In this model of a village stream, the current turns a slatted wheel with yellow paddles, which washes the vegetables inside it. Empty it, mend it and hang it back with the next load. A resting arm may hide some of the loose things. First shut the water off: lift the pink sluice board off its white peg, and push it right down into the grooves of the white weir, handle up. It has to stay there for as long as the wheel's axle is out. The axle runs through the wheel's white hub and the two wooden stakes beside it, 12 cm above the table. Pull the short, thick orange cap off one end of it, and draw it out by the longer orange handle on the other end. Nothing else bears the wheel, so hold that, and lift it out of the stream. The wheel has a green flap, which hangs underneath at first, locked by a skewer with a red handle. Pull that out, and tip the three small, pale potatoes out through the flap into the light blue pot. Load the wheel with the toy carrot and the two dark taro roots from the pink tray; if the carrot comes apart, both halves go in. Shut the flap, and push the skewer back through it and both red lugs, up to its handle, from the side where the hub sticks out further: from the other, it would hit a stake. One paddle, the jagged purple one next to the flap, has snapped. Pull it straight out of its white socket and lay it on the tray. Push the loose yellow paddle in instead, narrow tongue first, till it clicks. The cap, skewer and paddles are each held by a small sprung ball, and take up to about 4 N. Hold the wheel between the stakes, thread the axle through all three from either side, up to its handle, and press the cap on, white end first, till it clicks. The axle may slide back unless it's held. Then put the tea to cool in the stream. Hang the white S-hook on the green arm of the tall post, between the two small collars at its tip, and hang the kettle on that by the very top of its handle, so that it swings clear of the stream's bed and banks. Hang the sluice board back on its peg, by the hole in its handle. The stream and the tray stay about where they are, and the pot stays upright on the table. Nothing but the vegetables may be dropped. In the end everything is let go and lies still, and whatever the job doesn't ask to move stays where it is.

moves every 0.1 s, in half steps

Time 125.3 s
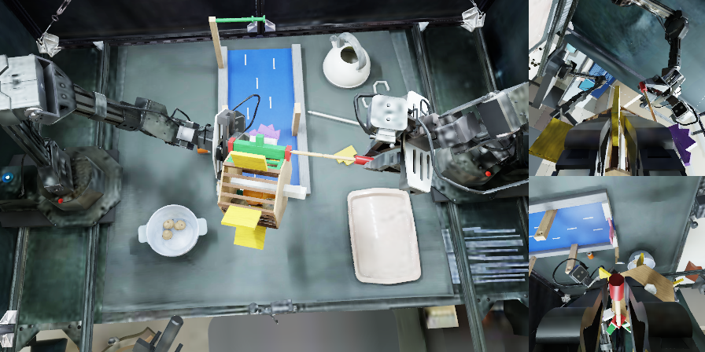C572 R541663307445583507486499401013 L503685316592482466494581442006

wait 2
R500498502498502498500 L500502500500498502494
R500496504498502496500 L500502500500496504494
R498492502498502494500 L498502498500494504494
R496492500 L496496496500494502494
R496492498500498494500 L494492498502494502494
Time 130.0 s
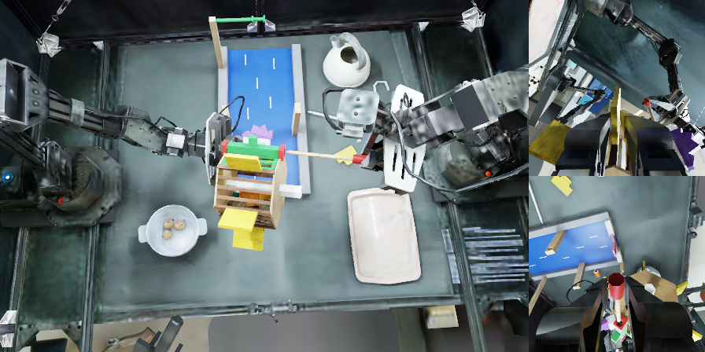C572 R538656305465593509477501403013 L500685315597489478496581442006

R511500491
R509500491
R509500491
R509500493
R507500492
R504500494
R504500498
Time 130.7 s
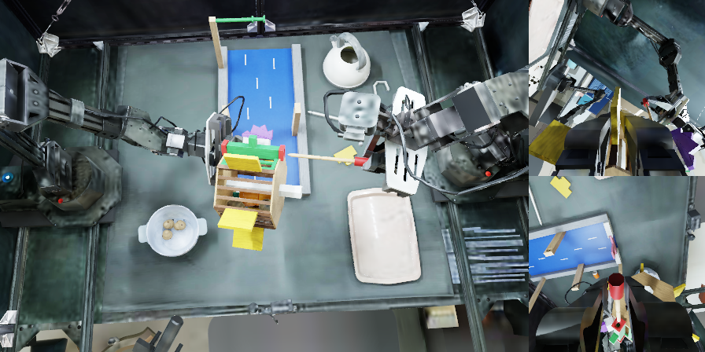C572 R539656304465593508478500402013 L500685315597489478496581442006

hold
hold
hold
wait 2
R500502502498500498500
R498502504
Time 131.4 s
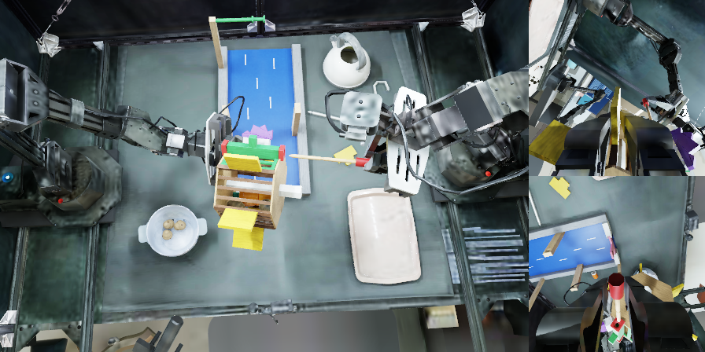C572 R539655303465593508478500402013 L500685315597489478496581442006

R496502506
R493502510
R491500509
R487500509
R483502509
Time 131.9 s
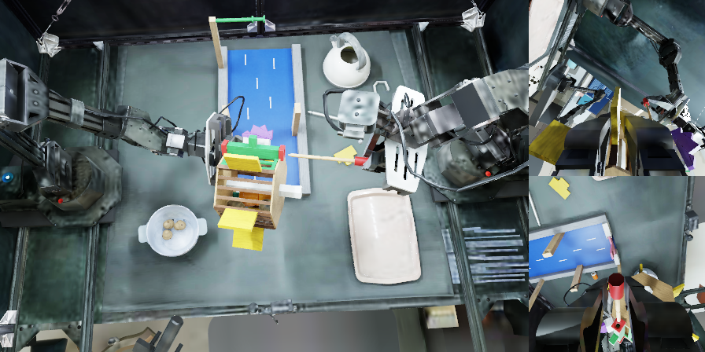C572 R539656304466594507478499402013 L500685315597489478496581442006

R481502507
R479500507
R479500507
R479498507
R475498510
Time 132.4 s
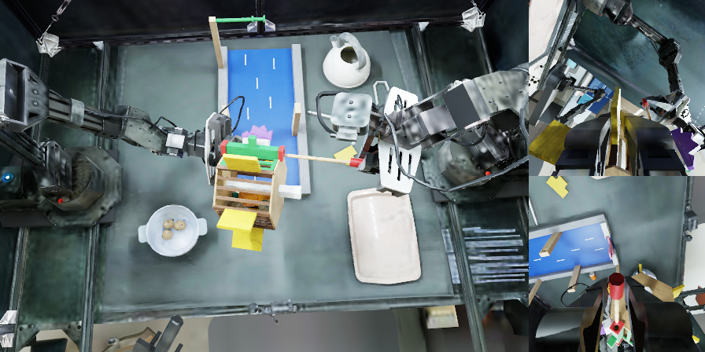C572 R537656303467594506479499402013 L500684315597489477496581442006

R469498514
R467498516
R469500518502504502508 L502504502
R470500522 L502506502
R474500522502506502500 L502508502
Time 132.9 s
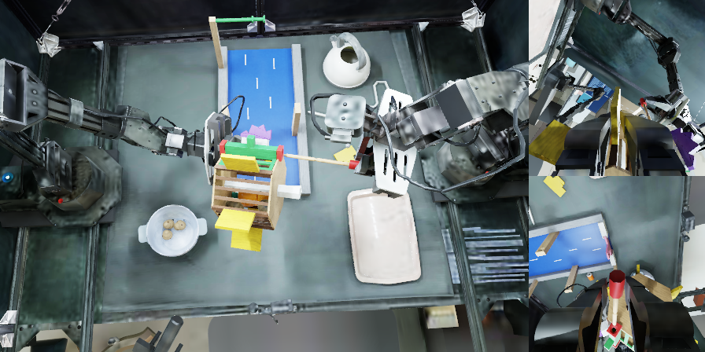C572 R536657303468594505480498402014 L500684315597488477496582442006

R476498522502504504500 L502508502
R481498517 L502508502
R483496513 L502508502
R485498513 L502506502
R485498511 L502506500
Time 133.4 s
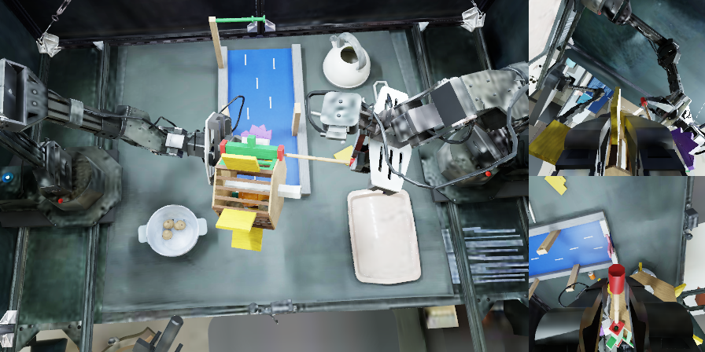C572 R534657304467594505480499402014 L500684315597488477496582442006

R487498511 L502506500
R489498509 L502506502
R489498509 L502506502
R489498509 L502506502
R489498509 L502506502
R491498509 L502506502
R493498508 L502506500
R493498508 L502506500
R493498508 L502506500
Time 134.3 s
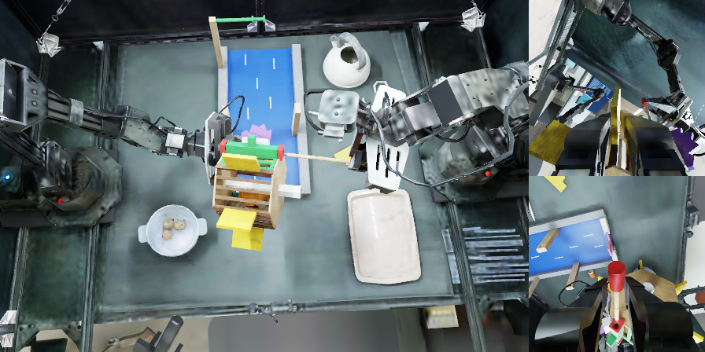C572 R533657304467594506479498402014 L500684315597488478496581442006

R496498506 L502506500
R498498504
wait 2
R502502498
R502500496
R502500496
R502502496
R502502498
R502502496
R502502498
R510498497500500498504
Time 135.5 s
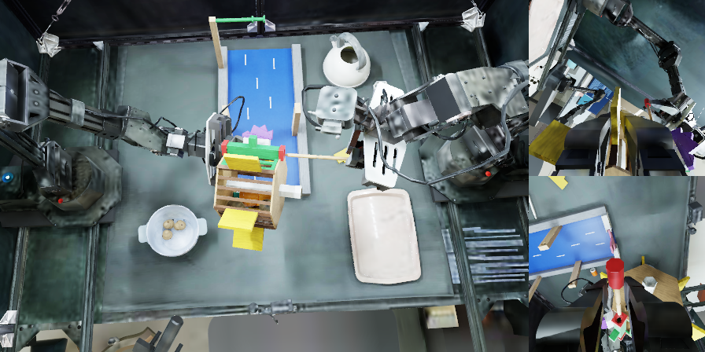C572 R532656306466594507478499402013 L500685315597489478496581442006

R516498495
R514498495
R517494493496502506500
R521492491491502513500
R521494491493500510500
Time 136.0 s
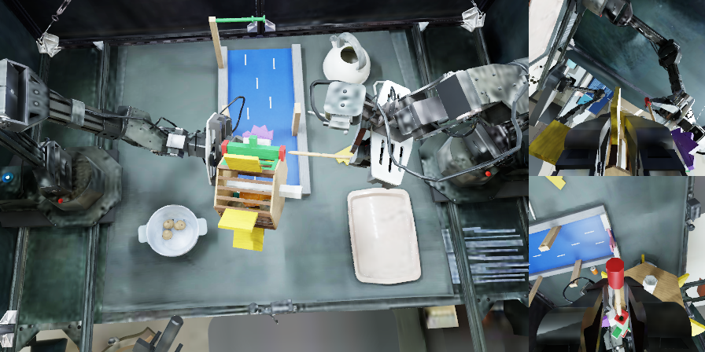C572 R534655306463593505477496403013 L500685315597489478496581442006

R519498491489502513500
R519502491485504517500
R515502491489502513500
R513502493494498506500
R509506493
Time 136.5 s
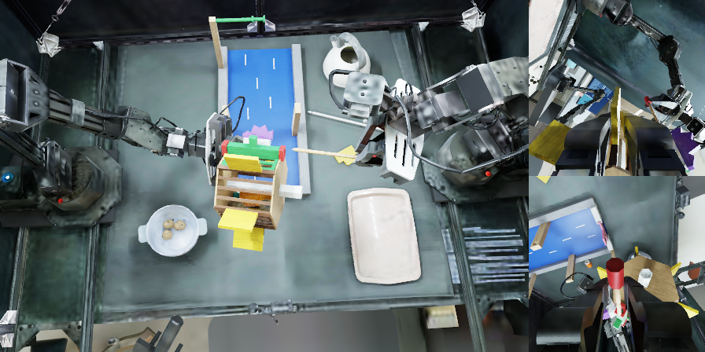C572 R535654305454589500475487404013 L500685315597489478496581442006

R509506493
R508506495
R508506495
R506504494
R504502496
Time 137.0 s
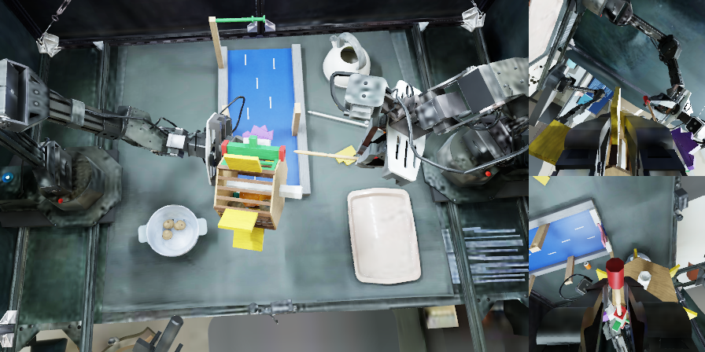C572 R536655305455589499476487404013 L500684315597489478496581442006

hold
hold
hold
hold
R492498495488502505500
R486494495473506508500
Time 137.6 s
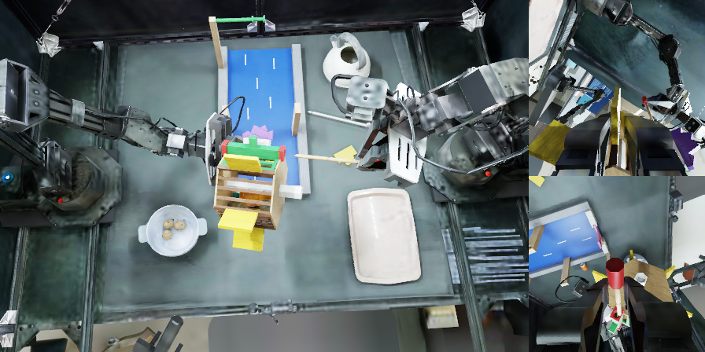C572 R536655303454588495477482404013 L500684315597489478496581442006

R484492501465510510500
R487492509461512509500
R491496509459510509500
R495496508459510507500
R495498508462508505500
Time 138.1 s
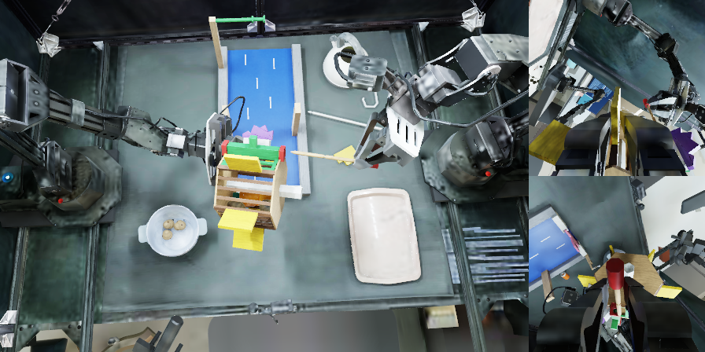C572 R535654303447580473472454416013 L500684315597489478496581442006

R496496506461508507500
R495498508462508505500
R495498508462508505500
R497500508464506505500
R498502506466506506500
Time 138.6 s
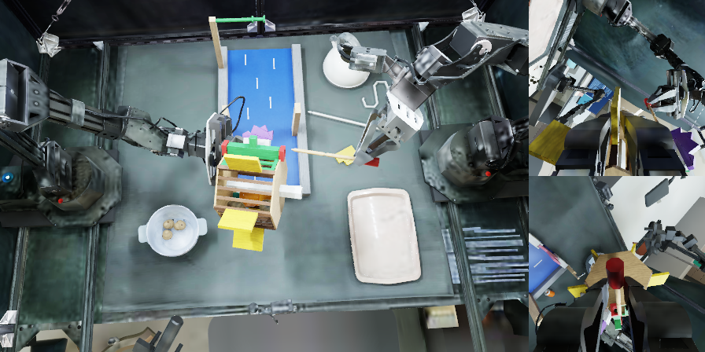C572 R535653304442567454471431434013 L500684315597489478496581442006

R502506504476502504500
R502510502484498503500
R502510502492498501500
R498506504
R498502506
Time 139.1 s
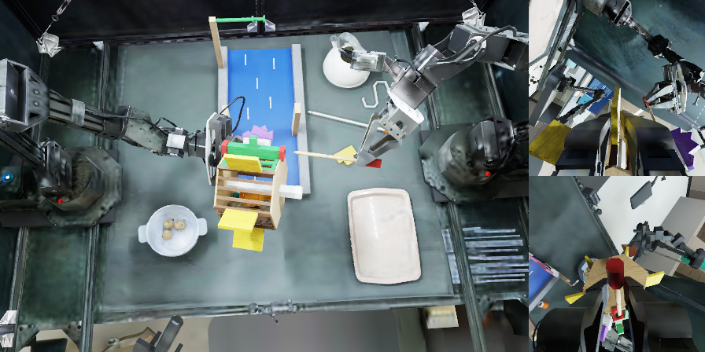C572 R536654303441562448473424440013 L500684315597489478496581442006

R496502506
R494500506
R496500506
R496500506
R496502504
R496502502
hold
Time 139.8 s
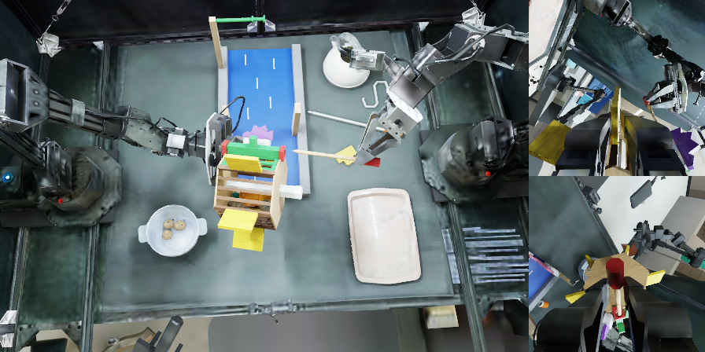C572 R535655304441562448473424441013 L500684315597489478496581442006

hold
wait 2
R496498500498498500500
R494498502498498498500
R494498502498496496500
R492494501498496498500
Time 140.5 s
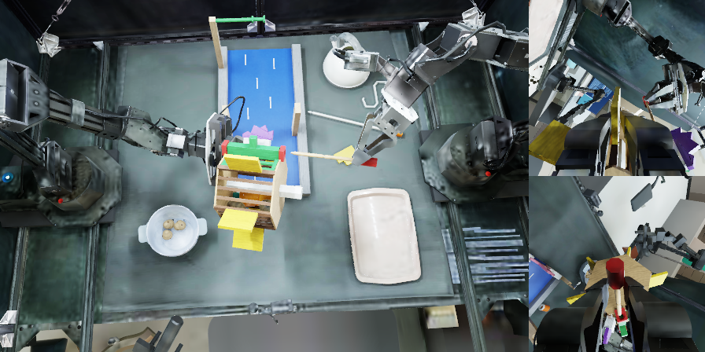C572 R535656304443563447472424441013 L500685315597489478496581442006

R490492501
R488492501
R488492501
R488494501
R486492501
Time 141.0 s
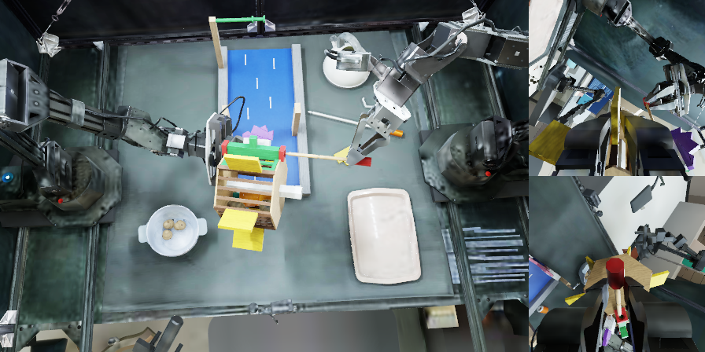C572 R532656304444563446472424441013 L500685315597489478496581442006

R486492501
R486492501
R488492503
R490492501
R494494502
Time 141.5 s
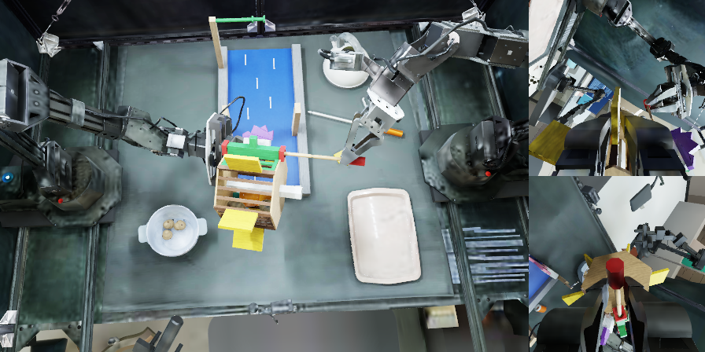C572 R530656305444563445472424441013 L500685315597489478496581442006

R498492502
R498492500
R498492500
R500492500
R500494500
R500494500
R500496500
R500496500
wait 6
R494498502500500500490
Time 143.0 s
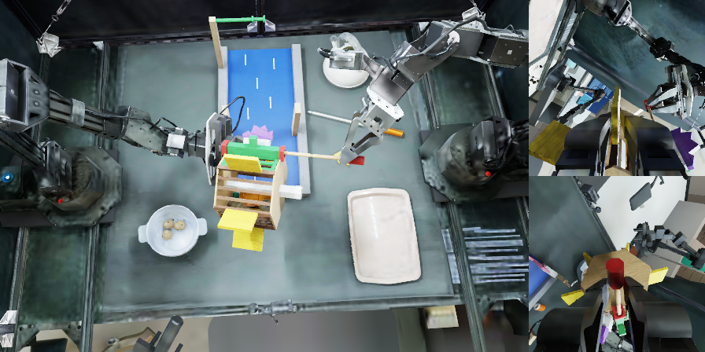C572 R530656305444562446472424441013 L500684315597489478496581442006

R488500503
R480502505
R473504506
R468506506
R463506507
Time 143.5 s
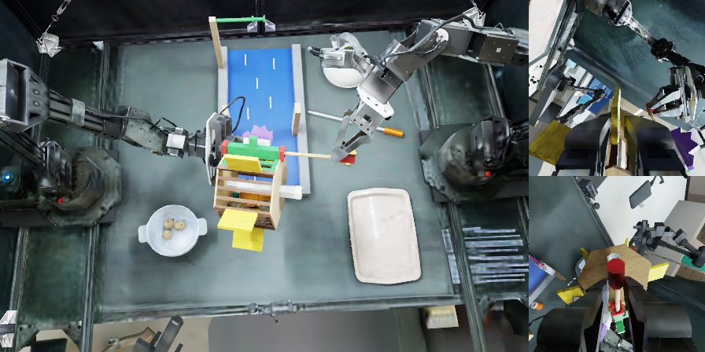C572 R525656305444562446472424441013 L500684315597489478496581442006

R463506507
R463506507
R467506508
R469508508
R469506510
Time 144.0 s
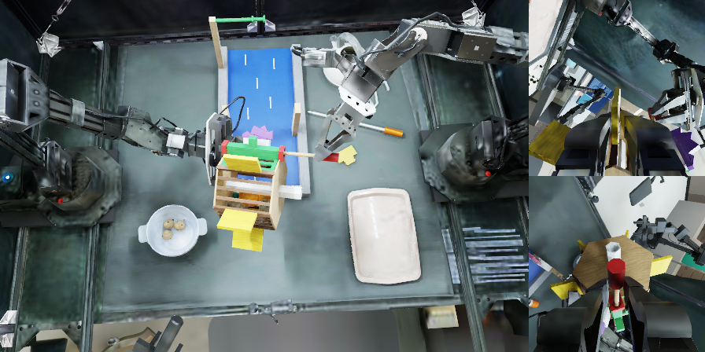C572 R519657306444563445473424441013 L500684315597489477496581442006

R467504510
R471504510
R475504508
R475504508
R475504510
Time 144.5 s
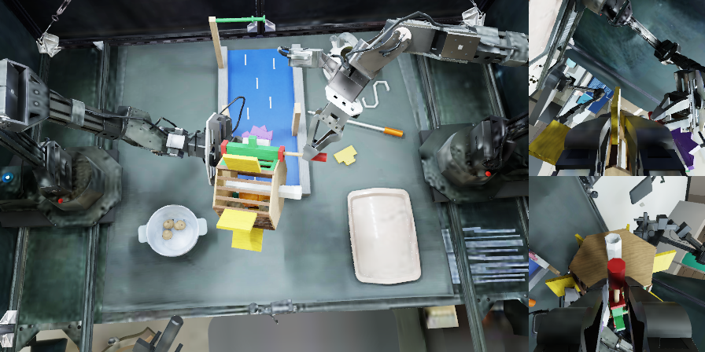C572 R515658307445563445473424441013 L500684315597489477496581442006

R475504510
R477502510
R483500509
R489500507
R491498507
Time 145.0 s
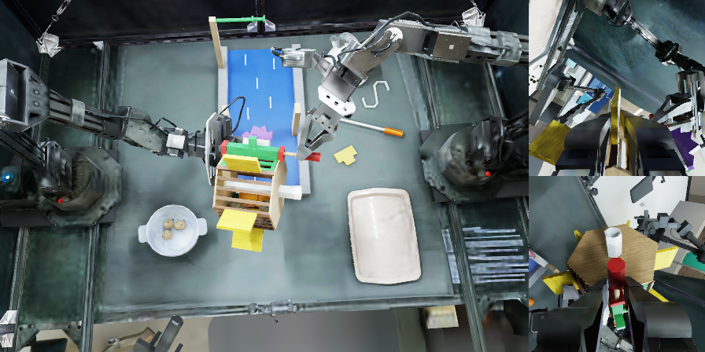C572 R512658307445563445473424441013 L500684315597489477496581442006

R493500508
R494498506
R496498506
R498498506
R498498504
R498498504
R498498504
R500498504
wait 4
R500500500500500500514
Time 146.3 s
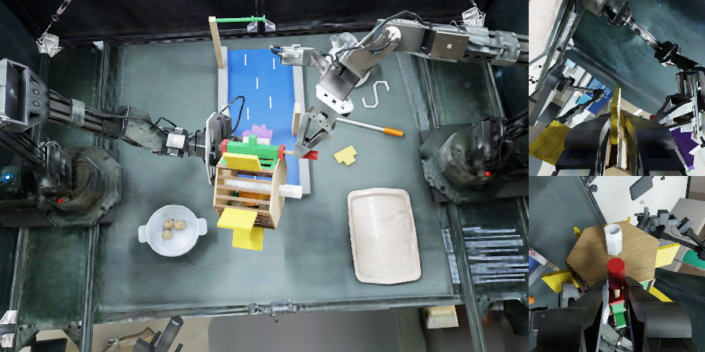C572 R511658308444562446472424441014 L500684315597489478496581442006

R502498500500500500513
R502500498500500500509
R507504488 L498494500
R507506486 L498494500
R507504488 L498494500
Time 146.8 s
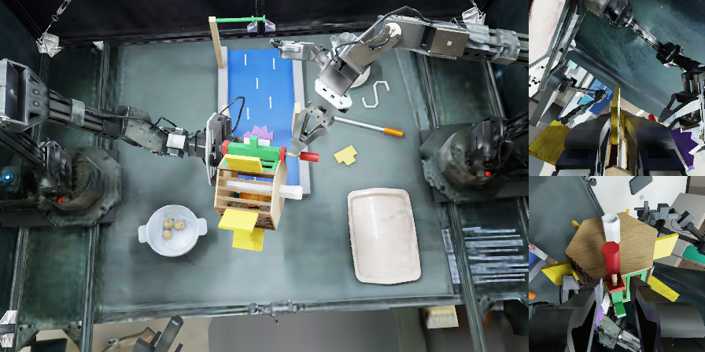C572 R510657310442562447472424442024 L500685315597490478495581442006

R525500484 L500496500
R541498485
R533502488
R518510495
R506514496500500496482
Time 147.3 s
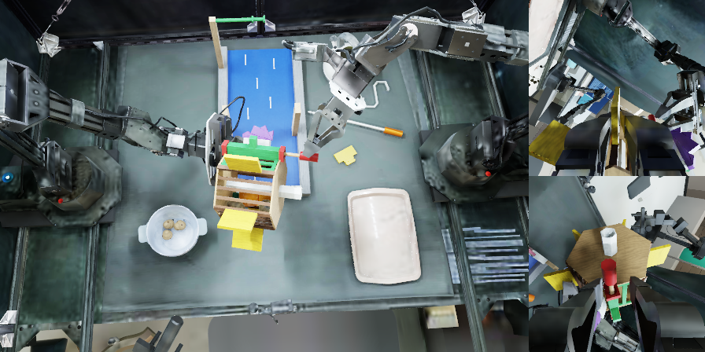C572 R515655308442561446473423441019 L500685315597489477496581442006

R504514498500500496482
R502512498500500496492
R502512496
R502512498
R502508498
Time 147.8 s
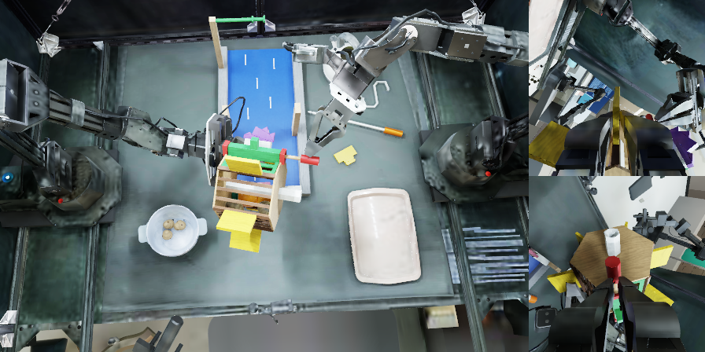C572 R516656308443562446472424441003 L500684315597489477496581442006

R500506500
R490502501
R482502505
R473502506
R469496508500498500500
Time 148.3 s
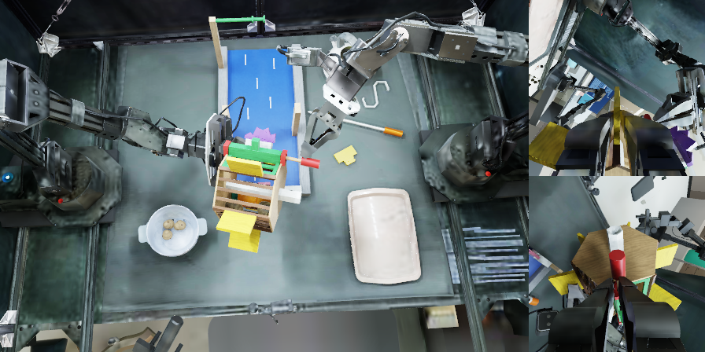C572 R513658308444563446471424442003 L500685315597489477496582443006

R469492508
R471494508
R479492509
R481490509
R479490511
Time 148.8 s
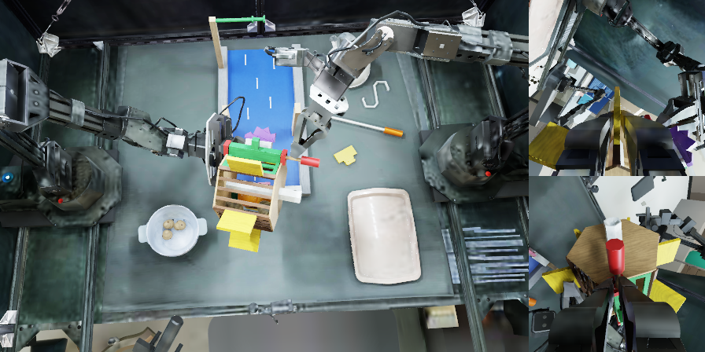C572 R510659308446564445470424442003 L500685315597489477496582442006

R479490511
R483490509
R487488509
R495490508
R502490506
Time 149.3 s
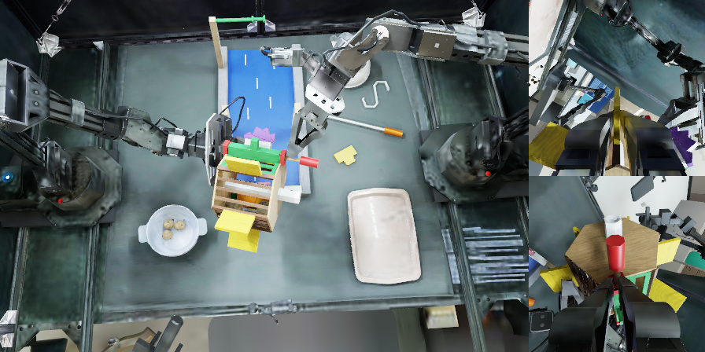C572 R508659308446564445471424442003 L500685315597489477496582442006

R502492506
R502492506
R502492506
R502492506
R502492506
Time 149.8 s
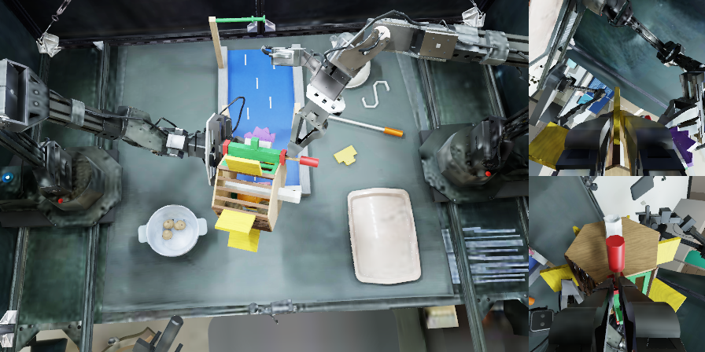C572 R509659309445563445471424442003 L500684315597489477496582442006

R502492504
R500494504
R500496504
R500498504
hold
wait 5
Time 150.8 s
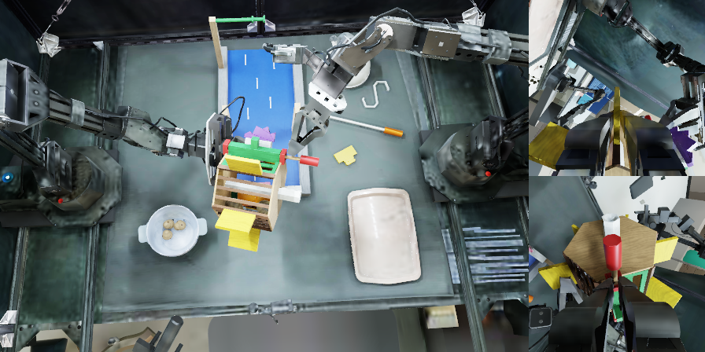C572 R509658309444563445472424441003 L500685315597489477496581442006

hold
R512490507
R523478516
R545478509502492494500
R562480496505486490500
R573484483507480488500
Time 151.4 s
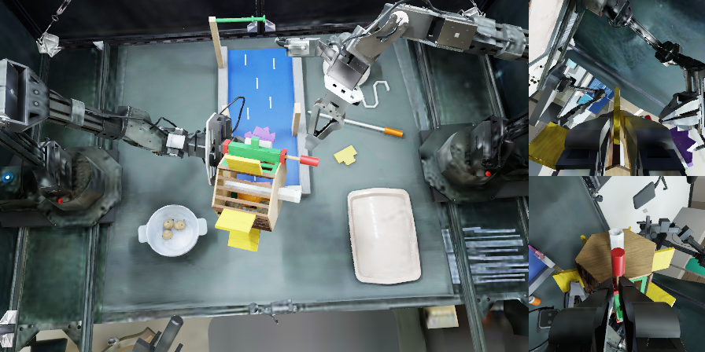C572 R518655310450566444472426439003 L500685315597489477496581442006

R576484479509478489500
R550500474507482490500
R523514466506486494500
R497528460502492496500
R485536459
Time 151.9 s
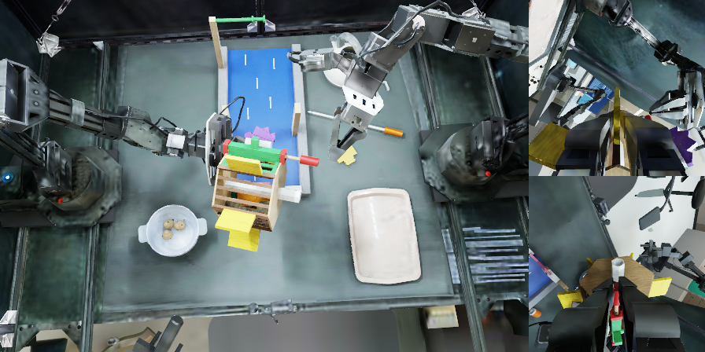C572 R525656306459570442475430433003 L500685315597489477496581442006

R486530473
R491520485
R488514495
R480514497
R472512498
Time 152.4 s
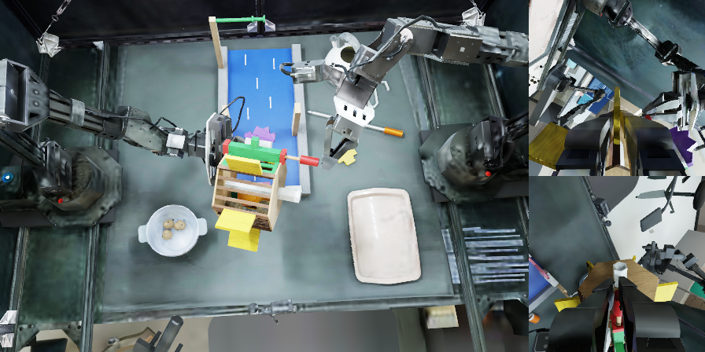C572 R523660303460571442474430433003 L500685315597489477496581442006

R468506500
R464500501
R462500501
R464502501
R470500504
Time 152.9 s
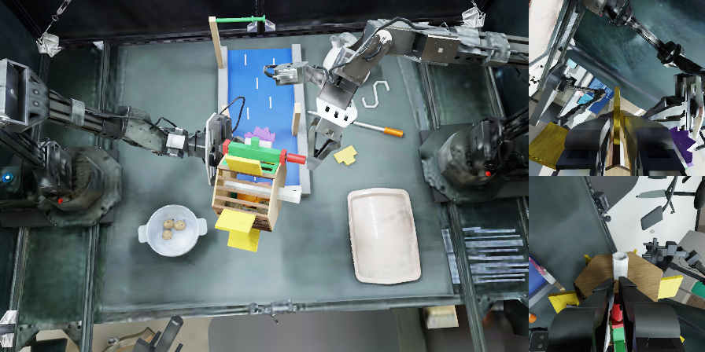C572 R517661304461571442474431433003 L500685315597489477496581442006

R472500506
R472500506
R475500508
R477500508
R487500509
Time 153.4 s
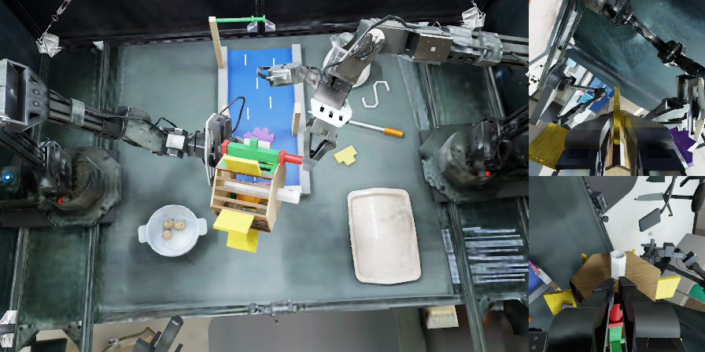C572 R515661303462571440476430433003 L500684315597489477496582442006

R493500508
R500502506
R504502504
R508502501
R512500499
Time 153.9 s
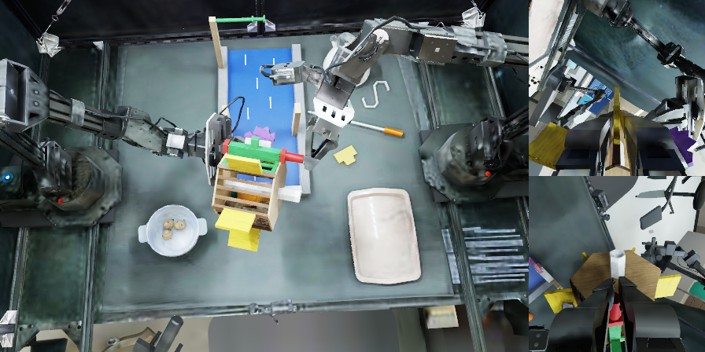C572 R516661304461571441475430432003 L500685315597489478496582442006

R512498497
R508498497
R504502496
hold
hold
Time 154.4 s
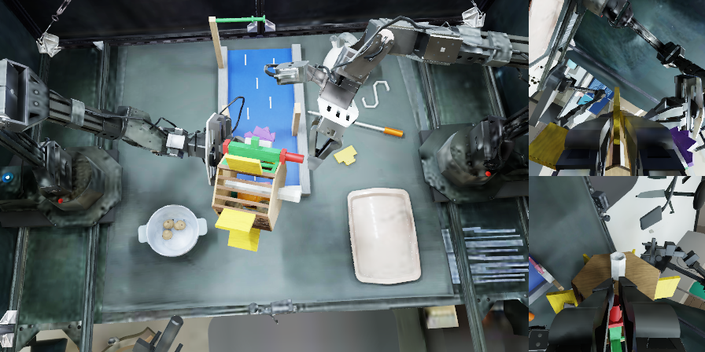C572 R517660304460571442475430432003 L500685315597489478496582442006

hold
hold
R526486506502498500515
R549470512504496500514
R557464514504496500508
R546482507512486501509 L507504509514492499494
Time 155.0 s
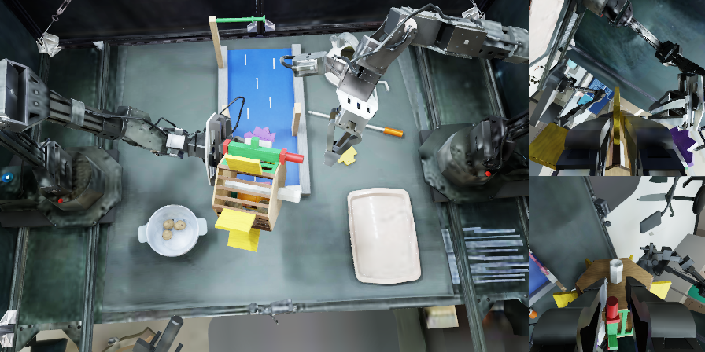C572 R525656305461572442478432430018 L500685315597489478496582443006

R534498494520474501508 L517508517526484500494
R525508486526466504508 L521512520532480500494
R516506479528464506500 L523512516534478502494
R510508479530462506505 L521514514534478502494
R507510482530462506500 L521514514532478504494
